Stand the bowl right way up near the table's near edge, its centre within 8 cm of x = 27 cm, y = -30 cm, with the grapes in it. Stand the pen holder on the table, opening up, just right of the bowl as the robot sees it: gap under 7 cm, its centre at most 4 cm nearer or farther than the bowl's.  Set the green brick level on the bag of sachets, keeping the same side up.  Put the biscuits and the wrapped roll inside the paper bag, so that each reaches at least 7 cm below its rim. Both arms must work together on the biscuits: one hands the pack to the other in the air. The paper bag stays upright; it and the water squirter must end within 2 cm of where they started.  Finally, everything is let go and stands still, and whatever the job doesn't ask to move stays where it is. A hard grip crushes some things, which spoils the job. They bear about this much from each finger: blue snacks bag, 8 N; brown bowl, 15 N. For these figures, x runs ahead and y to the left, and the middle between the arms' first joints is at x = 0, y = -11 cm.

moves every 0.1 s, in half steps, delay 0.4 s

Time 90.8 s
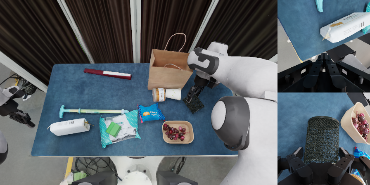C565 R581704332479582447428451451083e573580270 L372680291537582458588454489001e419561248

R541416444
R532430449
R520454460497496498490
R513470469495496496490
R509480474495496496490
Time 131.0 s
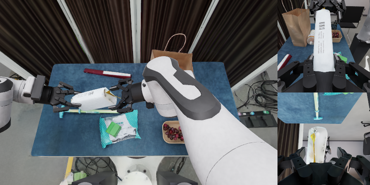C565 R470642311410543498502500400075e551550215 L438651314589546501501500400041e425552226

R485514521500502497460
R487510521500502497460
R485510517500502497460
R486510512498500499460 L505498504
R485510507498498499460 L505498506
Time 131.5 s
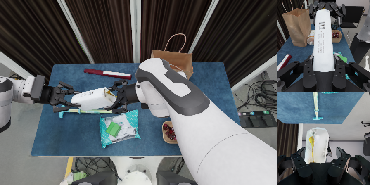C565 R467644312410543498502500400062e551551218 L438651314589546501501500400041e425552226

R487510508498500499460 L508498506500498497461
R487508508498500499460 L509498504500498497461
R488506506498500499460 L510496503500500497461
R490504503 L513496502
R493502502 L516496502
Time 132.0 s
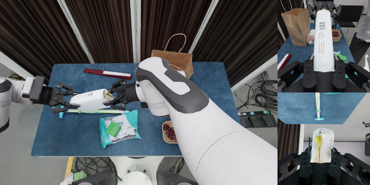C565 R466645313410544499501500400040e551551219 L437651313588547501501500400039e425552226

R494502501 L516494502
R494502501 L516494502
R494500501 L516494502498502496536
R494500501 L516494502498502496536
R494500501 L516494502498502496536
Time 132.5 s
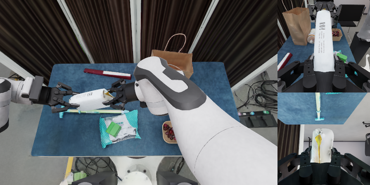C565 R466645313410544499501500400039e551551220 L436652313588547502502500400039e425552226

R498500503501500498460 L512498501498502499529
R504494508503502500460 L502506501499500502521
R510490510502502501460 L494508501499498502513
R510490507 L492508501499498502505
R509492504 L492508501
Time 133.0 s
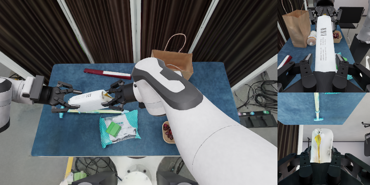C565 R464647312410544498502499400041e550551221 L439650314589545500500501400066e425552226

R507494500 L492508501
R505494496 L492508501
R504496495 L493508500
R502496494 L494506501
R500496493 L497506500
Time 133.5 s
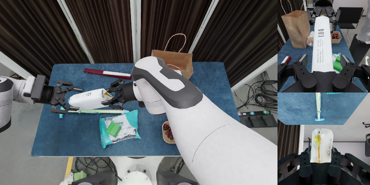C565 R464646314410544499501500400041e550551221 L439650314589545500500500400075e425552226

R500496493 L498506499
R500496493 L491500498
R501498496 L481494499
R501500496 L457478498
R501502496 L441468499
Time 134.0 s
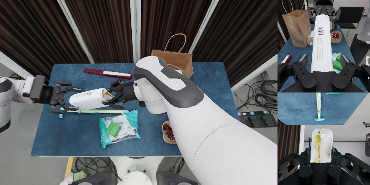C565 R465646314410544499501500400041e550551221 L438651314589545501501500400075e425552226

R502504497 L442466497
R502504497 L447466498
R502504497 L455472497497506500500
R501502496 L462476497497506500500
L467478498496506499500
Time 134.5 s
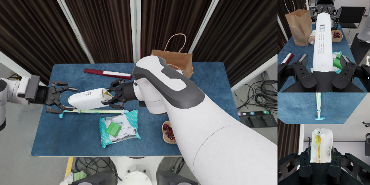C565 R465645314410544499501500400041e551551221 L432648314589546503503501400075e424552226

L472480497496506499500
L475484497496506499500
L478484496497506500500
L479484495497506500500
L479484495498506499500
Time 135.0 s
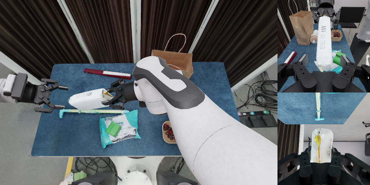C565 R465646314410544499501500400040e551551221 L424644314589546504504501400075e423552226

L481484496498506499500
L486488495498506499500
L491490496497506500500
L494492495497508500500
L496492495498508499500
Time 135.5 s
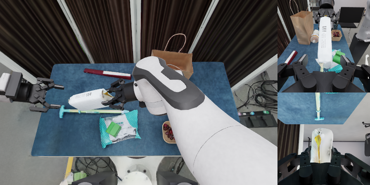C565 R465645313410544499501500400040e550551221 L422643314589546504504501400075e422553227

L496492495498506499500
L496492495498506499500
L495494496
L497496498
hold
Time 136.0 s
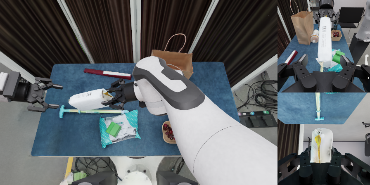C565 R465645313410544499501500400040e550551221 L421642314589546503503500400075e422553228

hold
hold
hold
hold
hold
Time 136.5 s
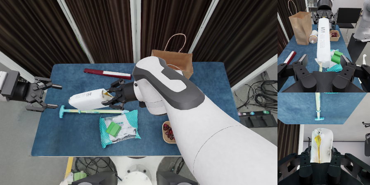C565 R465645313410544499501500400040e550551220 L420642314589546501501500400075e422553228

R506490509502502494490 L496500502499498504510
R510480517503502490490 L493502502498498509510
R517458535506506482490 L487504508497494518507
R521436553509508477490 L482506514495490524500
R520428557511508475490 L484502515495488526500
R521420563512510474490 L487498518494486528500
R524422565510510473490 L490496517495486531500
R526422569511510471490 L490498517494486532500
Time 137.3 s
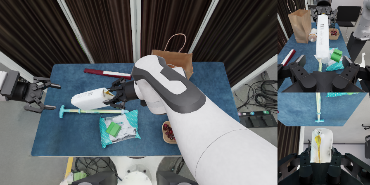C565 R467643316413550500501501400040e551551218 L418643314587550501502498400085e422553228

R520444554507508480490 L499496512497488525500
R519442559509508482490 L499498512497488525500
R522442561508510479490 L496500512495486526500
R526432569510510473490 L493504512495486531500
R516444556509508482490 L501502508498488523500
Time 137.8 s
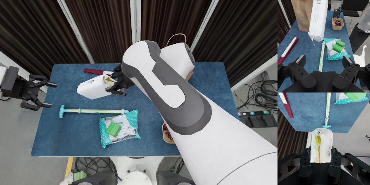C565 R472629324424564507497507400040e550550212 L413644317577564503508495400085e423552224

R515438558509508482490 L501500508498488523500
R518438560508508479490 L497502508498486526500
R523432567509508474490 L494504508497484530500
R529428571509506472490 L493502510496484532500
R534430575504506471490 L493502512498484533500
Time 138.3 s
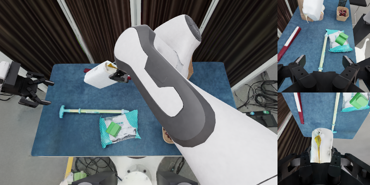C565 R477619332434574513494512401040e550550212 L410645319566575503513493401085e424551221

R534440572502506474490 L495500511497484530500
R542450575497506473490 L495500511497484530500
R548456577496504472490 L495502511497484530500
R545462573495504474490 L496502509499486529500
R552466575495504474490 L501500508501488523500
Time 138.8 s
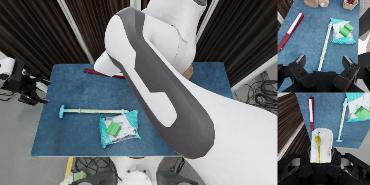C565 R485607341452585521491519402040e550550214 L405647321550586504521492403085e425551219

R557470574493504472490 L505498506503490517500
R558474570492504474490 L508498503503490512500
R551474565492502477490 L510496503506492509500
R542478561493502482490 L513496499505494506500
R533480554493502485490 L516494499506494505500
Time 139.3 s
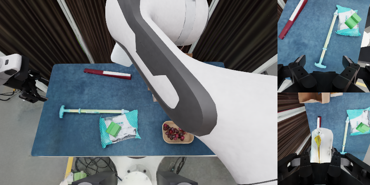C565 R498601350472594521491519402040e552551222 L401648323536593502528491404085e426551218

R524482548495500489490 L516494499505496504500
R515484541496500492490 L516494499506496502500
R508486536496498495490 L516494499506496502500
R497490528 L511496498
R495490526497498498490 L507498498
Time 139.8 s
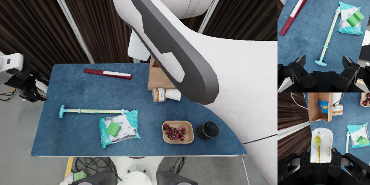C565 R510598357488598518491517402040e553553232 L401648324533594503530492405085e426550217

R495490526497498498490
R497490528498498496490
R499490529498498496490 L496502502
R498492526 L496502502
R493494522 L496502502
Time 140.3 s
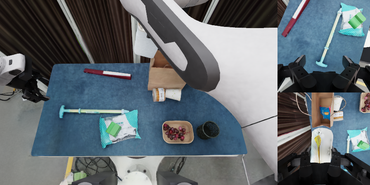C565 R513597360492598517491516402040e554555236 L403647323532595506532495405085e426550214

R490494520 L496502502
R487494518 L498502503
R485494517 L498502503
R485494517 L498502503
R487496515 L498502503
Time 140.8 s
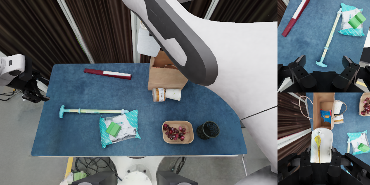C565 R515597361495599516491516402040e554556239 L403647323532595506532495405085e426550214

R491496513 L498502503
R497498508 L498502503
R500498503 L498500503
R501498498 L498500503
R501498496 L498498503
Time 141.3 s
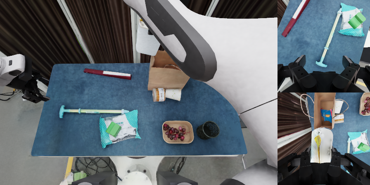C565 R514596363494599516492515402040e554556241 L403647323532595506532495405085e426550214

R501498496 L498498503
R502500497 L498498503
R502500497
R502500497
R502500497
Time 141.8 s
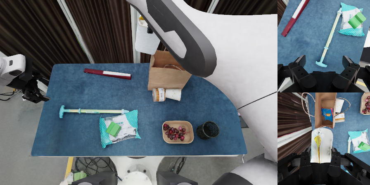C565 R513596364494599516492515401040e554557242 L403647323532595506532495405085e426550214

R502500497
R502500497
R512500497
R522500497500502497490
R551502495498502496490
R574504495496500495490
R594504494495500494490
R604506494493498492490
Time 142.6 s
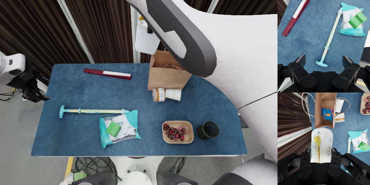C565 R514596364494599516491515402040e555557242 L402647324532595506532495405085e426550214

R580506492495496494490
R576508491496496495490
R576508491495496494490
R570520492494494495490
R564534495492494494490
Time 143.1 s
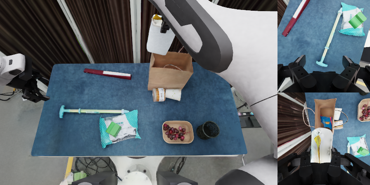C565 R529596364498599512489512401040e557557242 L402647324532595506532495405085e426550214

R539552501491494496490
R519568504488494499490
R503582510489494502490
R499588514489494502490
R498594516493494502490
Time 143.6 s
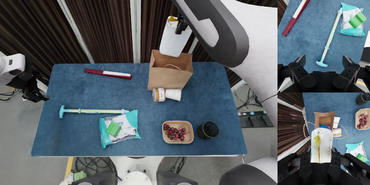C565 R541600364501600508489508401040e559557243 L402647324532595506532495405085e426550214

R496598519496494502490
R494602515500496503490
R495606511503496502490
R497582508504496501490
R498582503505496504490
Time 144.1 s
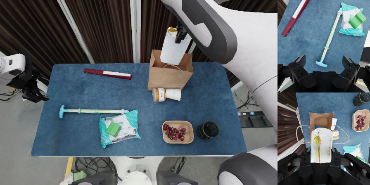C565 R541613365500600501489501401040e560559246 L403647323532595506532495405085e426550214

R498584503505496504490
R500568503505498504490
R499572502505498504490
R500568503505498504490
R498564503505498504490
